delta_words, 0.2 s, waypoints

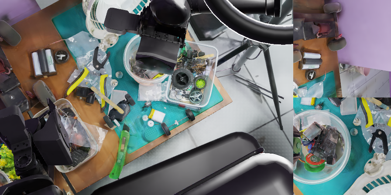R 30 1109 317, -3 100 -4, 22 5 97, 23. L -284 1066 177, -27 59 76, 94 0 33, 105. Camera 1246, 0 98 18, 100 0 0

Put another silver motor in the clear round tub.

R down 43 near 4 ccw 4 tipright 1 close 23
